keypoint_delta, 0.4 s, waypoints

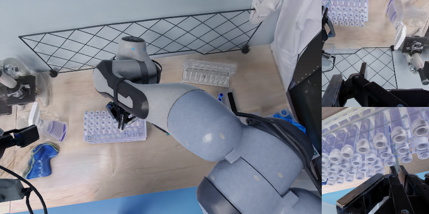R -148 858 224, -19 82 -54, 94 0 -33, 11. L -360 573 136, -7 87 49, -99 1 -15, 88. Camera 979, 0 94 33, 100 0 0

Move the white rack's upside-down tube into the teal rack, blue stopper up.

R509456494512500497492500504
